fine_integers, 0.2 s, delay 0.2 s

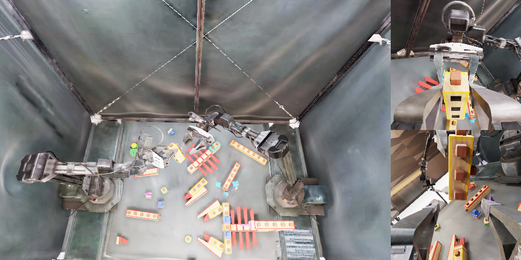R 156 40 247, -77 64 2, 54 67 -51, 54. L 133 101 302, 57 -74 -36, -52 -66 54, 31. Camera -220 17 1235, 43 -1 -90, 2 -100 2
15593,4038,24696,-8916,-12723,-1292,5359,13282,10056,30209,20686,-3042,10365,3101

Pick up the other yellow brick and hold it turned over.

14674,4594,23703,-8884,-12609,-1224,5368,13501,9855,29093,20898,-3354,10621,0
